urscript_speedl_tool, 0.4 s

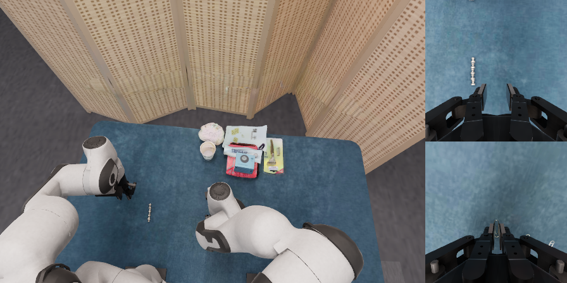R 28 1137 187, 3 99 -11, 98 0 22, 7. L -362 1020 262, 2 96 -27, -100 1 -1, 29. Camera 1185, 0 90 45, 100 0 0

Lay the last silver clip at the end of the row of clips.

speedl(in_tool([-0.051, 0.139, 0.007, 0.03, -0.08, 0.19]), a=5) # right
rq_move(255) # right
speedl(in_tool([-0.006, -0.033, 0.054, 0.00, 0.00, 0.00]), a=5) # left
rq_move(168) # left
